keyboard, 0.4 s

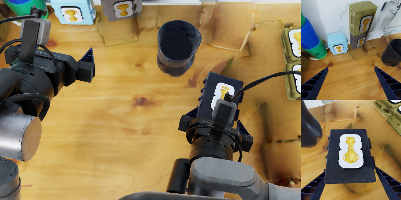R 167 887 205, 24 67 71, 95 0 -31, 102. L -171 705 311, 21 59 78, 97 -3 -24, 103. Camera 926, 0 96 27, 100 0 0

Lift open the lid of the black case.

R> d12 r44 s2
